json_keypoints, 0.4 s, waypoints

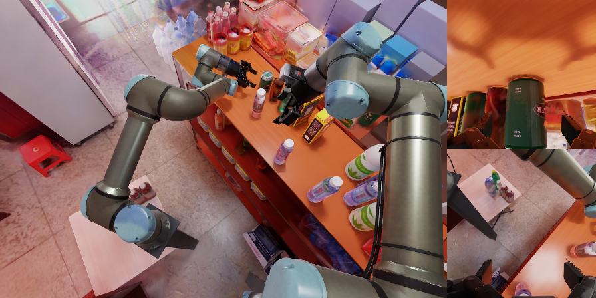R 511 63 1172, -11 36 -93, 95 30 0, 87. L 858 265 858, 31 -85 -43, 94 34 0, 84. Camera 63 12 1793, 36 20 -91, 49 -87 0
{"right": {"points": [524.2, 20.7, 1283.2, 459.6, 47.2, 1171.8, 562.0, 79.7, 1172.0]}, "left": {"points": [820.8, 366.7, 910.0, 906.3, 282.5, 858.2, 808.7, 247.2, 858.4]}}

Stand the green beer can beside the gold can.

{"right": {"points": [524.4, 20.8, 1283.3, 459.8, 47.3, 1171.9, 562.3, 79.9, 1172.1]}, "left": {"points": [809.1, 399.1, 941.0, 895.1, 315.0, 889.5, 796.9, 279.4, 889.5]}}
